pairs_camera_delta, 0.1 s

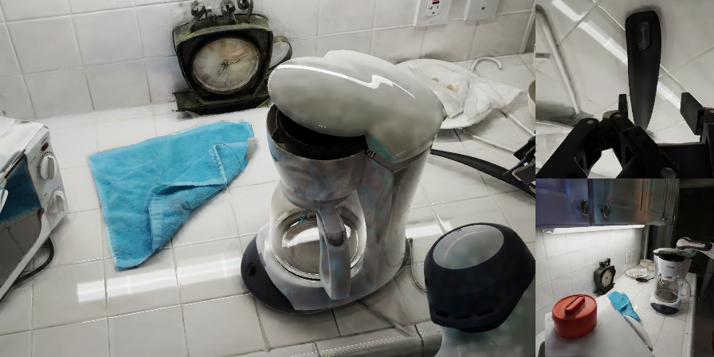R 418 -21 1207, -37 41 83, -50 66 -55, 53. Camera 920, 0 -69 -72

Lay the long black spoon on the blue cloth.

position x=-10 y=+17 z=+40 rotation rx=-1.0 ry=+0.0 rz=+0.7 grip=-5
